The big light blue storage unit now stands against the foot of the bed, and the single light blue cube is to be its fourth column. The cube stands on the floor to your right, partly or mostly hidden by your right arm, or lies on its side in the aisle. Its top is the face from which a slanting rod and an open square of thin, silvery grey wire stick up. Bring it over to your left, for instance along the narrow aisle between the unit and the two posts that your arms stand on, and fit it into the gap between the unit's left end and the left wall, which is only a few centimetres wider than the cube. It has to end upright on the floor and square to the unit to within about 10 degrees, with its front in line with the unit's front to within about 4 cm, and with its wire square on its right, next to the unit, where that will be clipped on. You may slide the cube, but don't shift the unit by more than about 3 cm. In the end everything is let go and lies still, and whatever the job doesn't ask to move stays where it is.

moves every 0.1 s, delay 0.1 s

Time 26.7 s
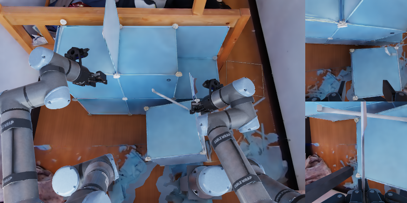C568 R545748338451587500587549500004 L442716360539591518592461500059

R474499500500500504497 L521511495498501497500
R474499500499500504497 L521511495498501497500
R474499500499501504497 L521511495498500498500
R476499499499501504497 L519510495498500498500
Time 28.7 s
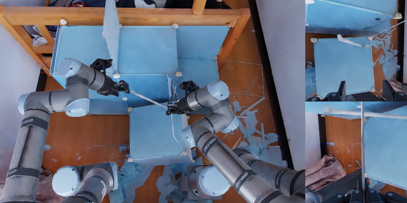C568 R516748336443582499582557500004 L467728354548587510588452502059

R477500496 L520510495498501497500
R477499496 L520511495498500497500
R476499496 L520511494498500497500
R476499495 L521511494498500498500
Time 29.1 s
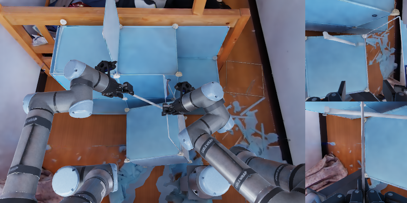C568 R510748335443582499582557500004 L471730352550586509586450502059

R475499495 L522511494498501498500
R475499495 L522511494498501497500
R475499495 L522511494498501497500
R478499496 L519510495498501497500
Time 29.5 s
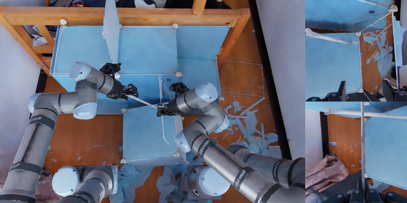C568 R505748334443582499582557500004 L476733351552585507586448502059

R478500496 L519510495498501497500
R477499497 L520510495498501497500
R476499497 L520511495497500497500
R475499498 L521511495497500497500
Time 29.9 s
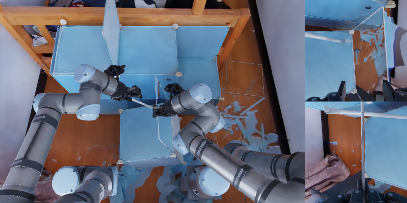C568 R499748333443582499582557500004 L481735350554584505584446502059

R474498498 L521511494497500497500
R474498498 L522511494498501497500
R474498498 L522511494498501497500
R477498498 L519510495498501497500
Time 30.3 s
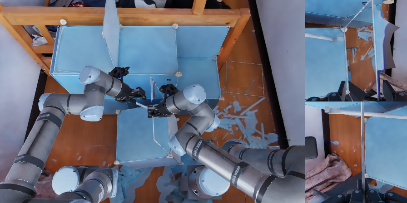C568 R494748333443583499583557500004 L486738349556583503583444504059

R483498499 L517512497
R488498500 L514513498
R493498500 L513514499
R496498501 L511514499
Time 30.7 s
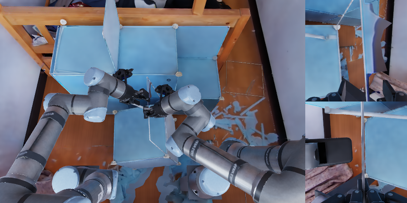C568 R489749332443582499583557500004 L490740348557582502582443504059

R497498501 L510513499
R498498501 L509512500
R498498501 L508511500
R499498500 L508511500
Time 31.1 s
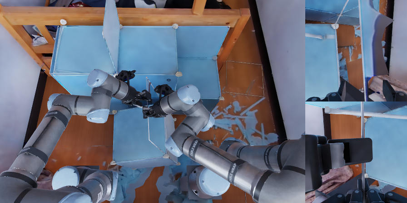C568 R489748332443582499582557500004 L493743348558582502582442504059

L507510500
L506509500
L505508500
L505507500
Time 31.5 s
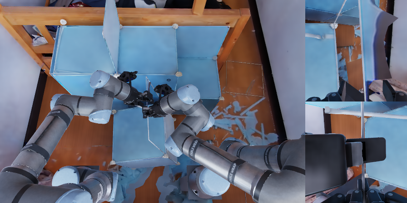C568 R488748332443582499582557500004 L494746348558582502582442504059

L504507499
L504506499
L503506499
L503505500
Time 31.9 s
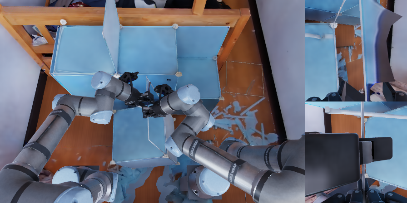C568 R489748332443582500582557500004 L495747348558582502582442504059

L503505500
L503505500
L502505500
L502504500
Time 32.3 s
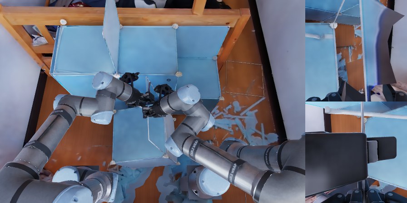C568 R489748332443582500582557500004 L496748348558582502582442504059

L502504500
L502504499
L503504499
L503504499
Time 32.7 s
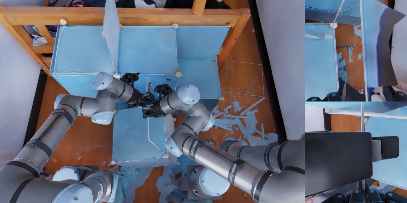C568 R489748332443582499582557500004 L497749348558582502582442504059

L503505500
L502504500
L501503500
L500502500
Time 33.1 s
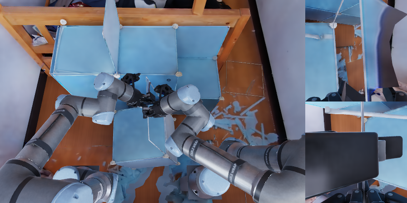C568 R489748332443582499582557500004 L497750348558582502582442504059

hold
hold
L502499500500500500460
L504497500500500500460
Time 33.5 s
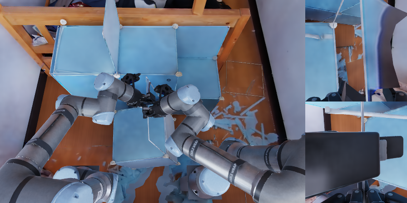C568 R489748332443582499582557500004 L497750348558582502582442504059

L504497500500500500460
L503497500
L502497501500500500460
L501498501500500500470
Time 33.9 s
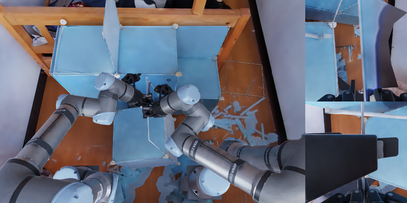C568 R489748332443582499582557500004 L498750348558582502582442504025

L501498501500500500480
L501499500500500500480
L501499500500500500490
L501498500500500500495
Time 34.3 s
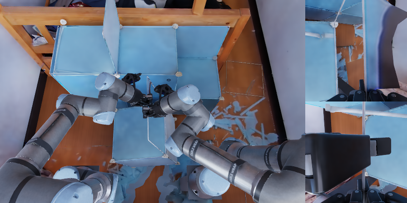C568 R489748332443582499582557500005 L498750348557582502582443504004

L501499500500500500495
hold
hold
hold
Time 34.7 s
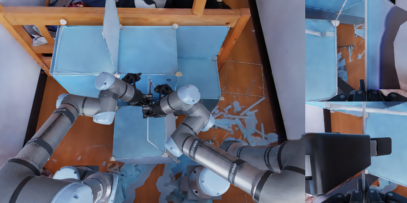C568 R489748332443582499582557500005 L498749348557582501582443504004

hold
R500500500500500500540
R500500500500500500540
R500500500500500500540
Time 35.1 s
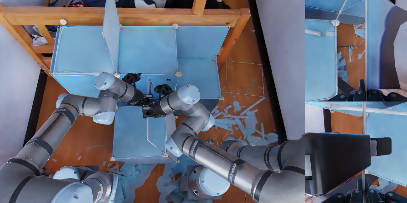C568 R489748332443582499582557500005 L498749348557582501582443504004

R500500500500500500540
R500500500500500500531
R500500500500500500515
hold
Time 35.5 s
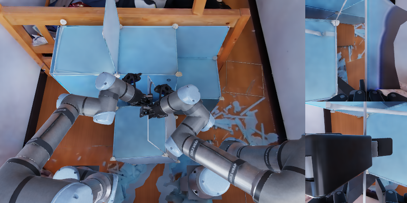C568 R489748332443582500582557500044 L498749348557582501582443504004

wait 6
R503497502 L493500500
R506494504 L487500500
R509490506 L482500499
R511488507 L478501498500500501496
R512486507 L477501498
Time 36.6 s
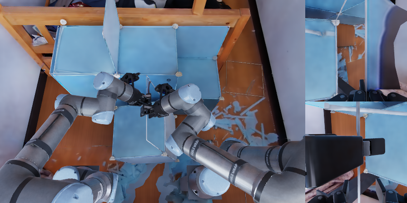C568 R490747333443582500582557500044 L496749348557582502582443504004

R512486508 L476501498
R512486508 L475501498
R513485508 L474501498
R511488506 L479501499500500501496
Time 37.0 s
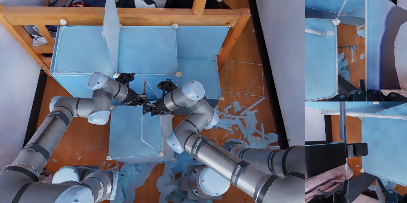C568 R492743335443582500582557500044 L490749348557582502582443504004

R511488506 L479501499
R511488506 L479501499500500502496
R511487507 L477501498
R512486508 L476501498500500503496
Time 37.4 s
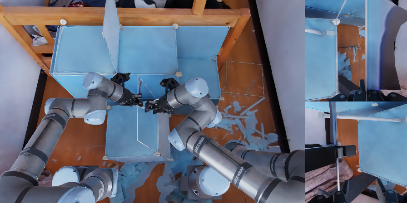C568 R495740336443582500582557500044 L485749348556583502582444504004

R510489506 L480501498
R510488506 L480501498
R510488506 L479501498500501502496
R511487507 L478501498
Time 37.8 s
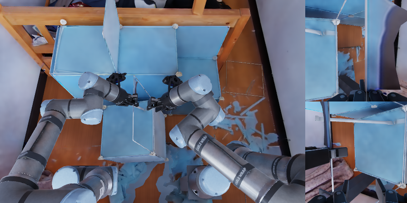C568 R498737338443582500582557500044 L480749348555584502583445504004

R512486507 L476501498500501503496
R510489506 L480501498
R510489506 L480501498
R510488506 L479501498499500503496
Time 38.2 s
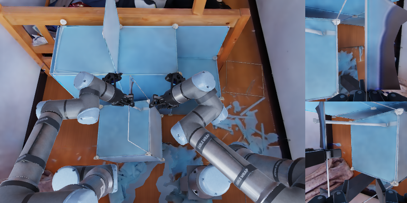C568 R500734339443582500582557500044 L475749348553584502584446503004

R511487507 L478501498
R511486508 L476501498
R510489506 L480501499500500502496
R510489506 L480500499500500502496
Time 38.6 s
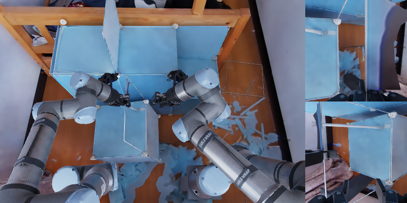C568 R503732341443582500582557500044 L470750347552585501585448504004

R510488506 L479500499500500503496
R511487507 L478501499500500503496
R512486507 L476501499500500503496
R510489506 L480500499
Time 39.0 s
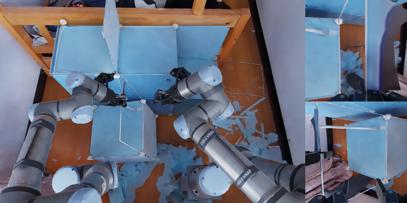C568 R505729342443582499582557500044 L465750347550586502586450504004

R510489506 L480500499500500503496
R510488506 L479500499
R511487507 L477500499500501503496
R512486507 L476500499500501503496
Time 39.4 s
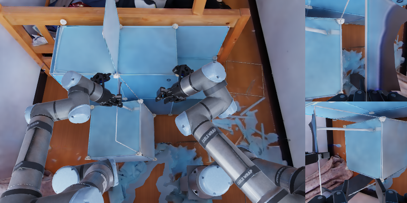C568 R507726344443582499582557500044 L460750347549587502587451504004

R510489506 L480500499
R510489506 L480500499
R510488506 L479500499500500503496
R511487507 L477500499
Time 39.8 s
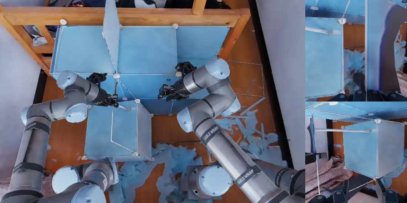C568 R510723345443582500582557500044 L455750347547588501588453504004

R512486508 L476500499500500503496
R510489506 L480500499
R507493505 L480500499500500503496
R504496503 L479500499
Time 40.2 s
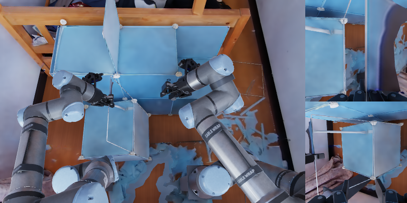C568 R513720347443582500582557500044 L450750347545589502589455504004

R502498502 L477500499
L476500499500500503496
L480500499
L480500499
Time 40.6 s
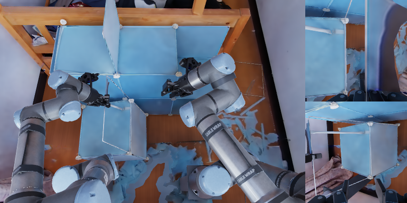C568 R513719347443582500582557500044 L444750347544590502590456504004

L479499499500501502496
L478499499
L476499499500501502496
L480500499
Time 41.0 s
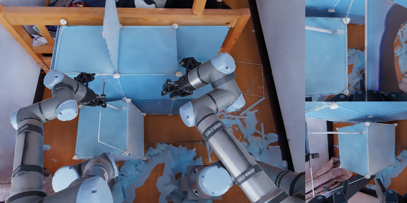C568 R513719348443582500582557500044 L440750347542591502591458504004

L480500499
L479500499499500502496
L478500499
L476500499
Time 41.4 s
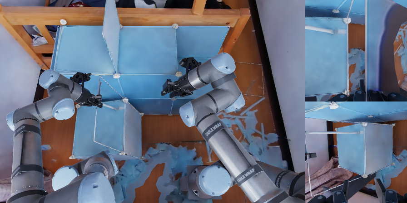C568 R513719348443582500582557500044 L435750347541591501591459503004

L475500499
L475500499
L475500499500500501496
L475500499
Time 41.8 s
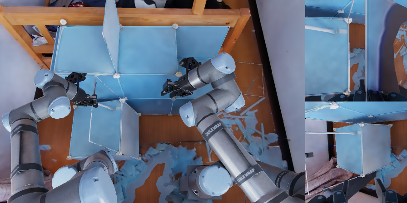C568 R513719348443582500582557500044 L428750347540591501591460504004

L479500499
L479500499
L479500499
L477500499
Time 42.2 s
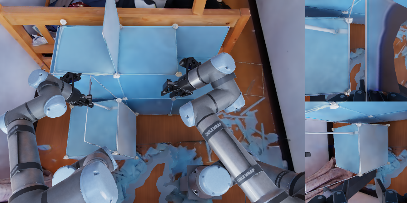C568 R513719348443582500582557500044 L424750347540592501592460504004

L476500500
L475500500
L475500500
L475500500
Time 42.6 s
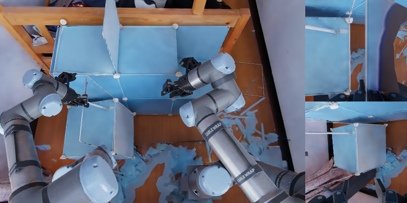C568 R513719348443582500582557500044 L418750347540592502592460504004

L475500499
L479500499
L479500499
L479500500
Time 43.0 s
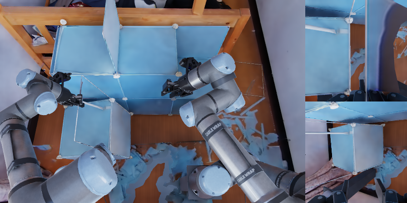C568 R513719348443582500582557500044 L412750347540592502592460504004

L478500500
L476500500
L476500500
L475500500
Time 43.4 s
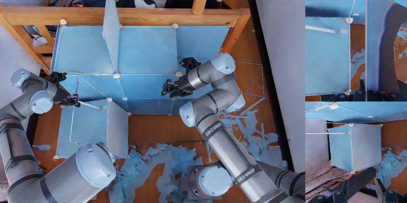C568 R513719348443582500582557500044 L407750347540592502592460504004

L475500500
L475500500
L480500500
L480500500
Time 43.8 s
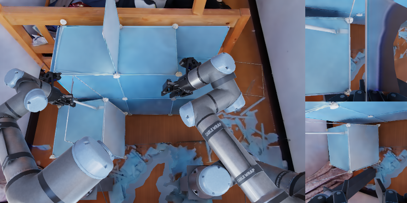C568 R513719348443582500582557500044 L401750348540592502592460504004

L479500500
L478500501
L476500501
L475500501
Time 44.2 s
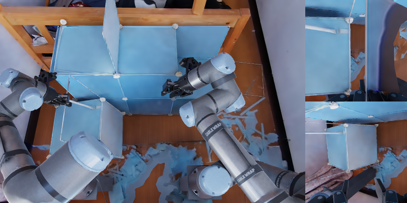C568 R513719348443582500582557500044 L396750348540592502592460504004

L475500501
L475501500
L475501500
L480500500
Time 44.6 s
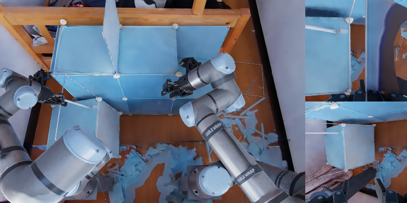C568 R513719348443582500582557500044 L390750348540592502592460504004

L480500500
L479500500
L478500501
L476500501
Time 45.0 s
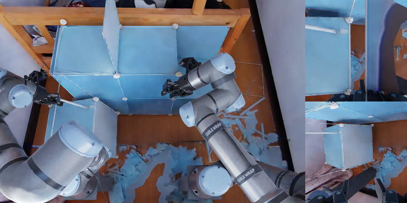C568 R513719348443582500582557500044 L385750349540592502592460504004

L476500501
L475500501
L475500500
L475500500
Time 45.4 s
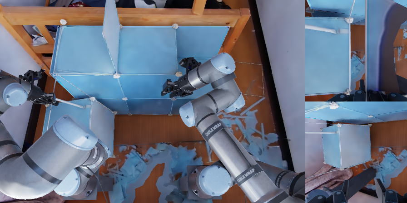C568 R513719348443582500582557500044 L380750349540592502592460504004

L480500500
L480500500
L480500500
L478500500
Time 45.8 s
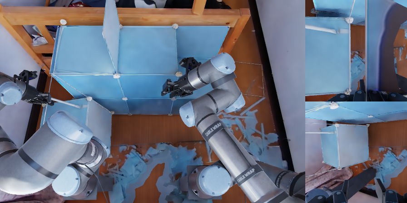C568 R513719348443582500582557500044 L374750350540592502592460504004

L476500500
L476500501
L475500501
L475500501
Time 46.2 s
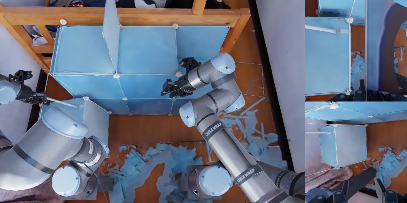C568 R513719348443582500582557500044 L369750350540592502592460504004

L475500500
L480500500
L480501500
L480501500
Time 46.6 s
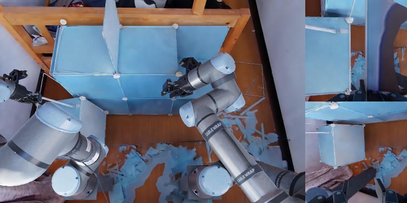C568 R513719348443582500582557500044 L363750350540592502592460504004

L478501500
L476501499
L476501499
L475501499
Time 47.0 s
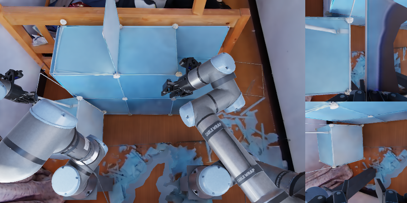C568 R513719348443582500582557500044 L358750350540592502592460504004

L475500499
L475500500
L480500500
L480502500
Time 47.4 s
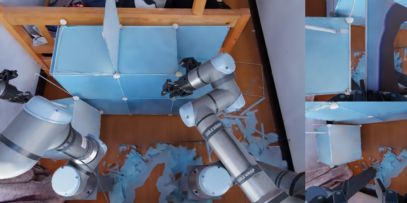C568 R513719348443582500582557500044 L352751351540592502592460504004

L480503499
L479504499
L477505499
L476505499
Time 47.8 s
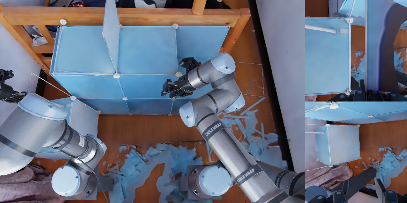C568 R513719348443582500582557500044 L347751351540592502592460504004

L476505499
L475505499
L475506499
L480505499
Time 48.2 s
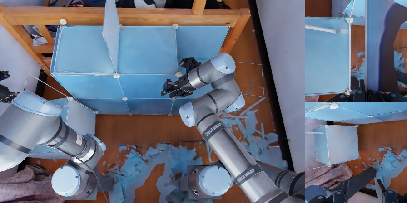C568 R513719348443582500582557500044 L341752351540592502592460504004

L480505499
L480505499
L479506499
L477507499
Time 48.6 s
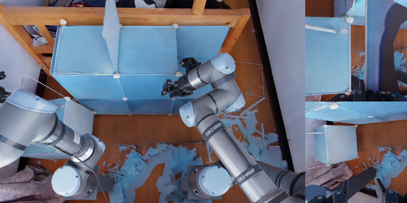C568 R513719348443582500582557500044 L336754351540592502592460504004

L476507499
L476507499
L476507498
L476507498
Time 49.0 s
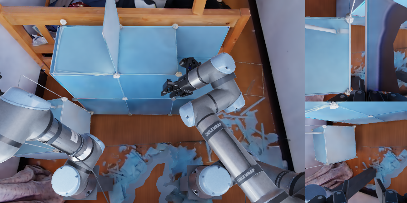C568 R513719348443582500582557500044 L331755351540592502592460504004

L480506499
L480505499
L480505499
L478504499
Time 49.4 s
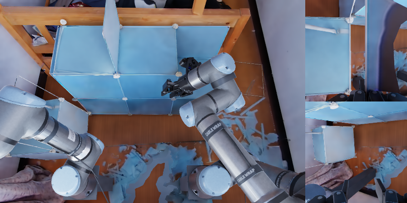C568 R513719348443582500582557500044 L326757350540592502592460504004

L477504499
L476504499
L476504498
L476504498
